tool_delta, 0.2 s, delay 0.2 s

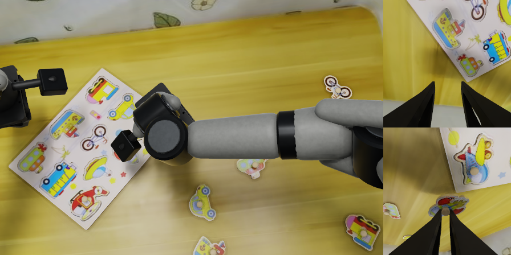R -28 801 275, 23 96 15, -59 1 81, 11. L -317 759 278, -1 100 0, 29 0 -96, 35. Camera 869, 0 95 32, 100 0 0

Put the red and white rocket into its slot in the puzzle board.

R567509488505501519489 L500500500500500500501
